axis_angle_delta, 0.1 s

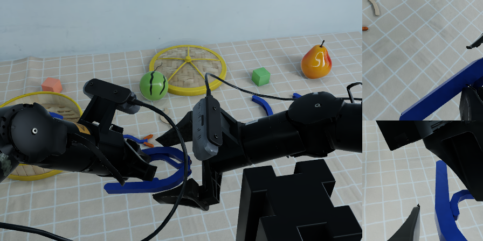R 227 46 210, 20 86 -48, 98 -18 9, 94. L 244 82 212, 36 -55 -75, -69 -70 18, 5. Camera -111 76 647, 70 -11 -71, -16 -99 0

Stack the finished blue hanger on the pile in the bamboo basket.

right position: 0.0 0.0 0.0; rotation: 0.48 -0.87 0.11 0.1; gripper: 9.7
left position: 0.0 0.0 0.0; rotation: 0.73 -0.55 -0.40 0.1; gripper: 0.0
